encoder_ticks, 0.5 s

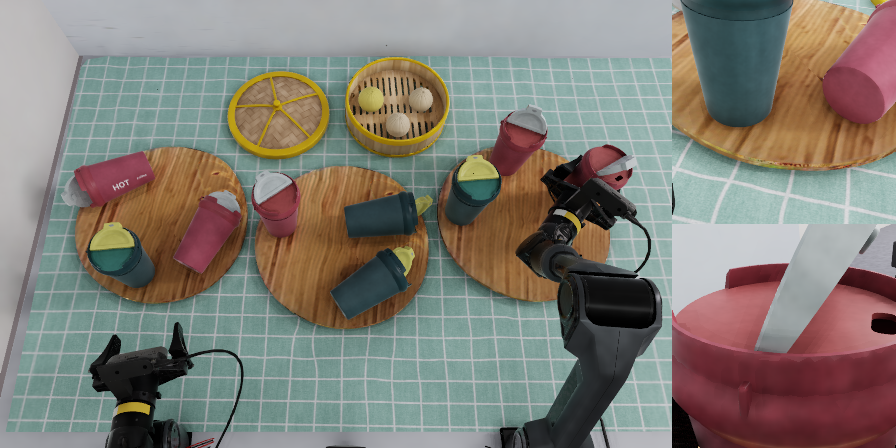R joints -6 117 -50 41 -57 -12, 472 -460 121, 76 -64 -15, -65 -75 -9, 77. L joints 7 -2 2 2 28 -7, 164 332 104, 90 15 -40, 20 -98 7, 100. Camera 6 1 969, 39 2 -92, 2 -100 -1
1984,3379,1480,2520,1399,1915,77,2123,2029,2068,2073,2372,1969,100

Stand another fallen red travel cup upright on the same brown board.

2005,3404,1512,2547,1313,1879,66,2123,2029,2068,2073,2372,1969,100
